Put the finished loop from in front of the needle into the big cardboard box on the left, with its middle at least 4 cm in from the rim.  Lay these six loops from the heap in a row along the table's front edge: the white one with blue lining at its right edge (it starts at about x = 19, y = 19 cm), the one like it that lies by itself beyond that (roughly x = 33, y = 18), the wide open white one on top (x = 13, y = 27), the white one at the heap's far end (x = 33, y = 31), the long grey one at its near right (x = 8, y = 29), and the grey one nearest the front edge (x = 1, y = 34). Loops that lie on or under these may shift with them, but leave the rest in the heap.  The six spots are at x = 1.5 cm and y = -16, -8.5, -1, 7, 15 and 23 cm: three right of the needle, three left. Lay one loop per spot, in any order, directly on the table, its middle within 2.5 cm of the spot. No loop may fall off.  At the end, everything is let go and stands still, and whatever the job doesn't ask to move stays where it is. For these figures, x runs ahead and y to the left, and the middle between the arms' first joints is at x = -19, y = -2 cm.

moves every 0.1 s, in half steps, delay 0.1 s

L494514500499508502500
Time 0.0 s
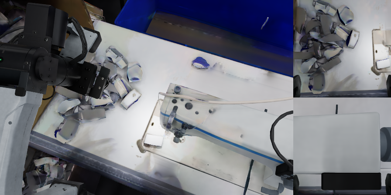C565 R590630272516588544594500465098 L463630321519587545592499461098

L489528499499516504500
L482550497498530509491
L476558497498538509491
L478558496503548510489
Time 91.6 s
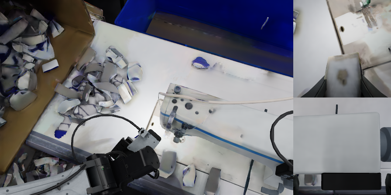C565 R590630272516588544594500465098 L492688294521576562578526443035

L524516461508462500500
L511512476508466500500
L495520497510470499500
L486526510508478500500
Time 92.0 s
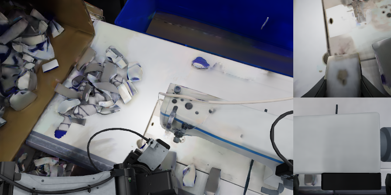C565 R590630272516588544594500465098 L498690287514576564584525452035

L487534512509484503500
L488534510507488504500
L488536510508492506500
L485534511506494506500
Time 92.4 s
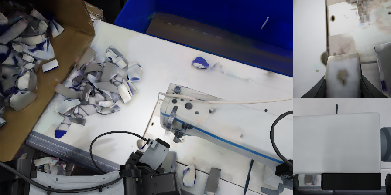C565 R590630272516588544594500465098 L499694288511575565588524458035

L483534512506494506500
L480534510506496506500
L479536513507496508500
L478532511507496508500
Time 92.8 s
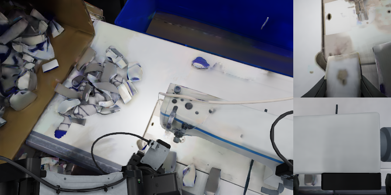C565 R590630272516588544594500465098 L499697288512575565588522458035

L478526511507496508500
L478520511507496508500
L476518509505496511500
L474518510506496513500
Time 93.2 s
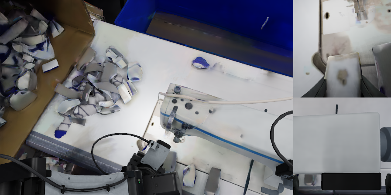C565 R590630272516588544594500465098 L500698288513575565588521459035

L471518509506496513500
L475514508505496511500
L485506505504498507522
L493500504503498503522
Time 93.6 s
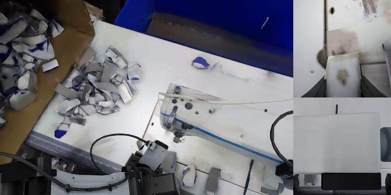C565 R590630272516588544594500465098 L497700289508574567588527460044

L497500503501500502513
hold
hold
hold
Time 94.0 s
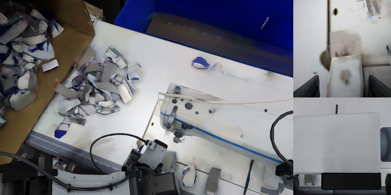C565 R590630272516588544594500465098 L497700289507573568588527461056

hold
hold
hold
hold
L499480482
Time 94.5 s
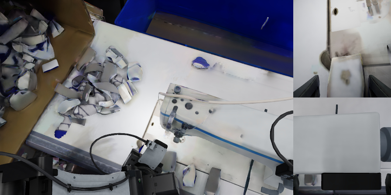C565 R590630272516588544594500465098 L497700289507573568588528461056

L498460465
L490434455499496496500
L489412455498492494500
L468426497496480495511
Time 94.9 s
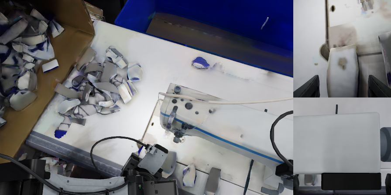C565 R590630272516588544594500465098 L497695285509574567587527459056

L444452536495474497511
L429474561492470500506
L447484545492480500500
L455494539488488502508
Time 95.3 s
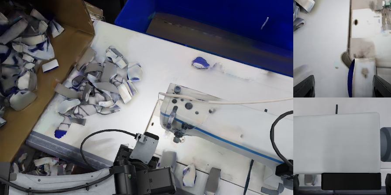C565 R590630272516588544594500465098 L490687291502574567594522473067

L458500542484490501508
L453498558482486497500
L473496542486494496500
L492492544489498491505
